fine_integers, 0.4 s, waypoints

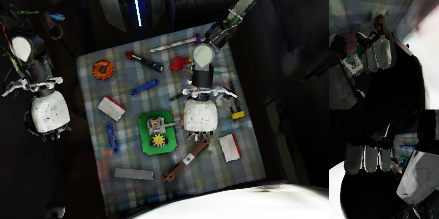R 424 -334 130, -9 -1 -100, -98 -16 9, 47, tips 38 112 73, 40 40 80, 22 77 8, 37 76 -6, 51 75 -20. L 507 72 20, -3 -51 -86, 100 -7 1, 16, tips 45 -89 66, 42 -45 68, 27 -70 9, 41 -69 -5, 55 -66 -17. Camera 666 -52 1104, -19 5 -98, 23 97 0
42383,-33400,12989,23461,-19954,-959,4715,3814,11173,7292,4013,3986,7954,2175,7736,752,3742,7588,-553,5115,7499,-1957,50708,7197,1954,19935,18464,-5418,1650,4512,-8946,6582,4228,-4537,6790,2662,-7010,861,4114,-6861,-494,5500,-6619,-1737

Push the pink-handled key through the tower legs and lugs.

42392,-33421,12993,23442,-19974,-945,5237,3826,11096,7284,4015,4018,7947,2175,7736,752,3742,7588,-553,5115,7499,-1958,50638,6146,2019,19999,18421,-5414,0,4513,-9030,6605,4229,-4483,6809,2663,-7010,862,4114,-6861,-494,5500,-6619,-1737
